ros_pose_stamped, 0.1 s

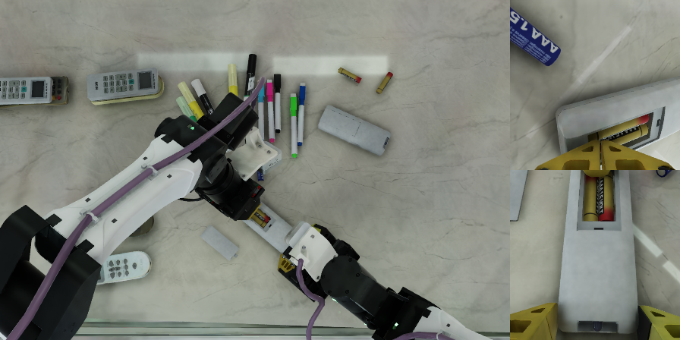R 186 -59 14, 48 57 -67, 77 -64 0, 44. L 252 23 27, -27 -36 -90, -57 -69 44, 0. Camera 151 -1 847, 20 1 -98, 0 -100 -1
right_pose: {position: {x: 0.1860, y: -0.0587, z: 0.0139}, orientation: {x: -0.826, y: -0.387, z: -0.372, w: 0.171}}
right_gripper: {position: 0.0443}
left_pose: {position: {x: 0.2519, y: 0.0234, z: 0.0275}, orientation: {x: 0.916, y: -0.329, z: -0.066, w: 0.218}}
left_gripper: {position: 0.0000}

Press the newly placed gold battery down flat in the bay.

right_pose: {position: {x: 0.1860, y: -0.0588, z: 0.0137}, orientation: {x: -0.826, y: -0.387, z: -0.372, w: 0.171}}
right_gripper: {position: 0.0339}
left_pose: {position: {x: 0.2440, y: 0.0308, z: 0.0059}, orientation: {x: 0.920, y: -0.329, z: -0.091, w: 0.192}}
